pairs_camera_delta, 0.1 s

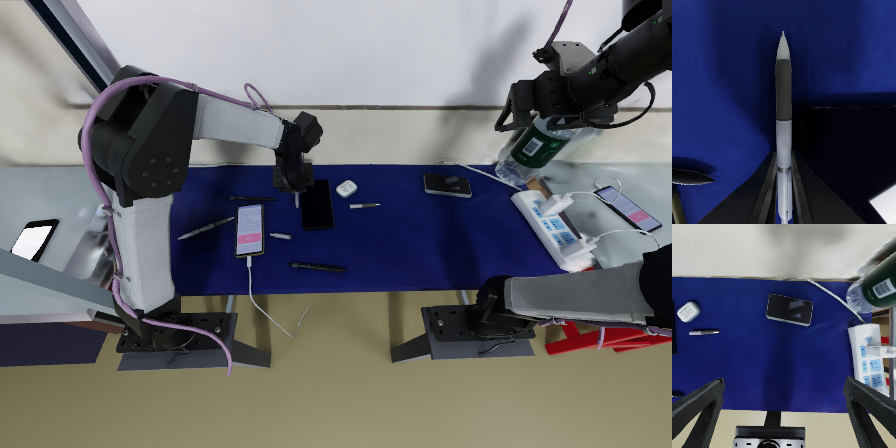R 334 -173 423, -5 10 99, 100 -4 5, 90. L -114 -99 706, -5 31 95, 99 -8 8, 10. Camera 563, 1 -53 -85

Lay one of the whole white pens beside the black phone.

L: position x=-1 y=+3 z=+0 rotation rx=-0.7 ry=+0.2 rz=+0.2 grip=-10
